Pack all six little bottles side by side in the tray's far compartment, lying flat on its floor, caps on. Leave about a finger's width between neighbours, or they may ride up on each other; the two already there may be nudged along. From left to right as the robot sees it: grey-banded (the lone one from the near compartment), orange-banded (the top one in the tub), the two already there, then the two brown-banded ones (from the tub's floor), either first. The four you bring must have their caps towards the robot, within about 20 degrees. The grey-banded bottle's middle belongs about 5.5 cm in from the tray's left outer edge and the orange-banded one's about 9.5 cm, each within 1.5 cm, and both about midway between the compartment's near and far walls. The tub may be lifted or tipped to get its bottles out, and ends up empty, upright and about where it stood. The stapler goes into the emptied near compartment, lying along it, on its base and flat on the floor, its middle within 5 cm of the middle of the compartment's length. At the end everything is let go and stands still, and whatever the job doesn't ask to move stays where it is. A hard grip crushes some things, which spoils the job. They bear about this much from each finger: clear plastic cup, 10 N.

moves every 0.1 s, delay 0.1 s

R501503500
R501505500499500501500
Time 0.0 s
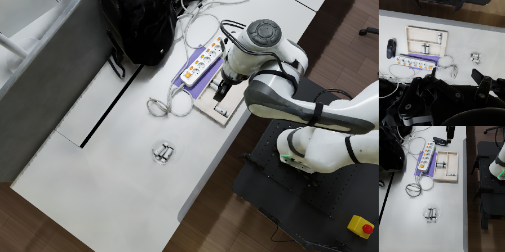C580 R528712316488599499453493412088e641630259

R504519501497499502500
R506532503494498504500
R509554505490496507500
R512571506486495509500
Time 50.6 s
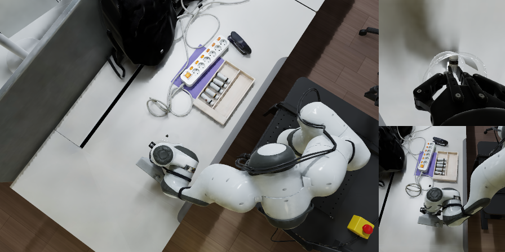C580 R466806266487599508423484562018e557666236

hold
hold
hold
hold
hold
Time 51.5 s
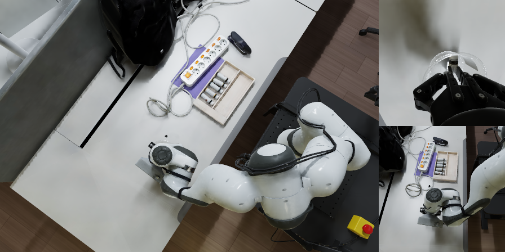C580 R466807266487599509422485561018e557666236

hold
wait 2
R504496501500500501490
R508491502
R510474501500500503490
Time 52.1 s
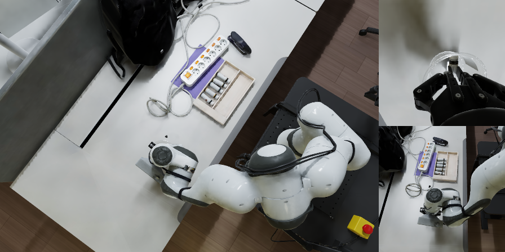C580 R466807266487599509423484562018e557666236

R511457499499500505490
R510440495498500508490
R509427490497500509490
R511426487496500509490
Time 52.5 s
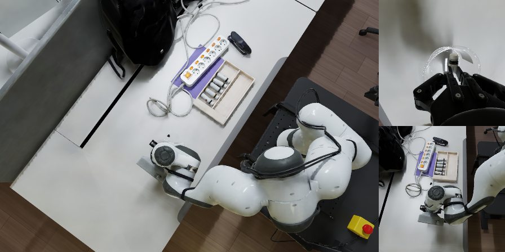C580 R467800268485598512423481561018e562662235

R513431487496500508490
R515450491496499506490
R516467496496497504490
R520480508497493502490
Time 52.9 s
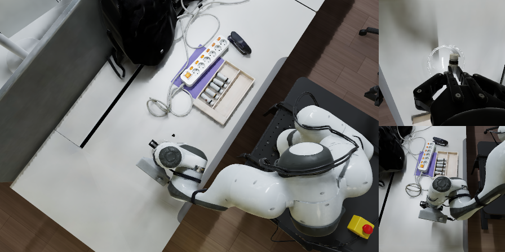C580 R469784266480597512424477561018e571651236

R523486519498489501490
R532488536499482499490
R540487548499476497490
R550485561499470496490
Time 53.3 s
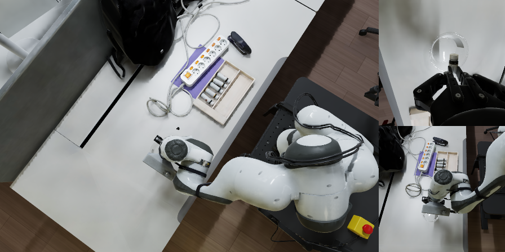C580 R474783271482598512420479556018e573648239

R556483568499465495490
R561482572499461495490
R564482572500459496490
R564483571501458497490
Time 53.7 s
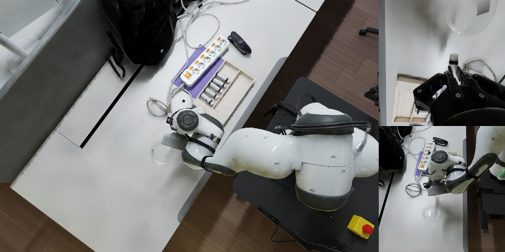C580 R492784298491599512404488525018e574641254

R563485570503458498490
R562487570504458499490
R560488570504457500490e538479557
R559489571505457501490e537483555
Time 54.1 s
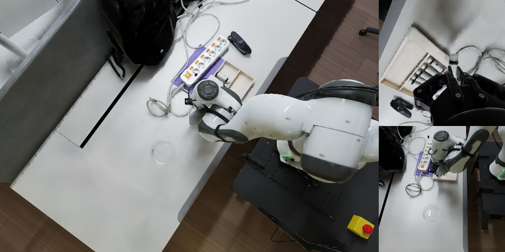C580 R513782324495599515401497487017e579635268

R557488573506456503490
R552487571507457505490
R549487570508457506490
R542486566509461507490
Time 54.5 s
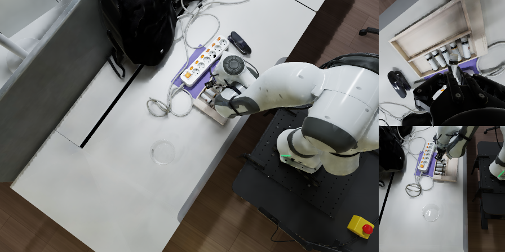C580 R532783347493598517413502451017e584633282

R540485565510463507490e530497541
R533495558509468506490e521502541
R528504553507472504490e513507544
R519517543505479502490e501515546
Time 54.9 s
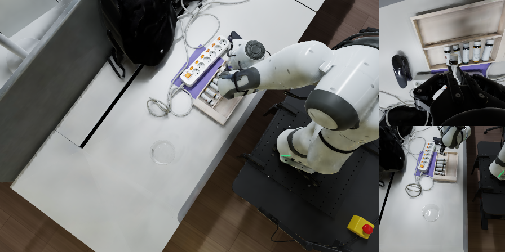C580 R543784360485598516429500430017e588634293

R511532534503485500490e489522548
R503534523501491498490
R495531515501494498490
R492517511503496499490
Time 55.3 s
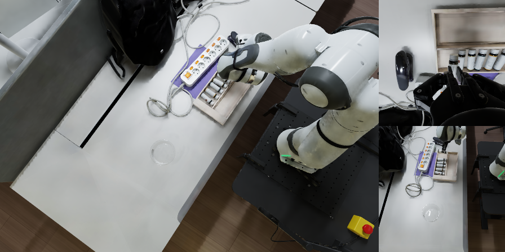C580 R549793367483598512439499421017e587638304

R491504510504497500490
R494494512505498501490
R496489513506498501490
R496487513506498501490
